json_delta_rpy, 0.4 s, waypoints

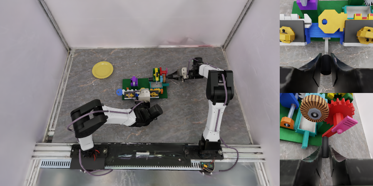R 451 -154 61, 6 97 -22, 87 6 49, 15. L 266 20 58, 89 7 -44, 6 -100 -2, 19. Camera -160 0 962, 48 4 -88, 2 -100 -3

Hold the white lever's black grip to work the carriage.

{"right": {"position": {"x": -0.2, "y": 0.0, "z": 0.0}, "grip": 0.00}, "left": {"position": {"x": 5.1, "y": -2.6, "z": 13.3}, "rotation": {"roll": -1.6, "pitch": 7.6, "yaw": 0.0}, "grip": 0.00}}
